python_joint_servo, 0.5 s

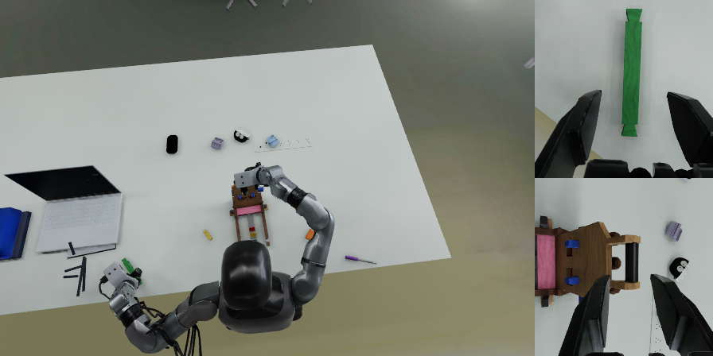R joints -119 -45 91 21 49 21 47, 387 12 216, 34 51 -79, 90 9 44, 33. L joints 35 59 54 9 -71 59 -4, 88 472 45, 39 31 -87, 62 -78 0, 55. Camera 24 -35 1083, 38 -3 -93, -7 -100 0
right.servo_j([-2.078, -0.781, 1.581, 0.364, 0.850, 0.374, 0.819])
right.gripper.move(0.033)
left.servo_j([0.614, 1.036, 0.948, 0.156, -1.236, 1.021, -0.066])
left.gripper.move(0.055)

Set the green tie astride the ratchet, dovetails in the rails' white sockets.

right.gripper.move(0.034)
left.servo_j([0.557, 1.010, 0.835, 0.221, -1.159, 0.922, -0.116])
left.gripper.move(0.056)
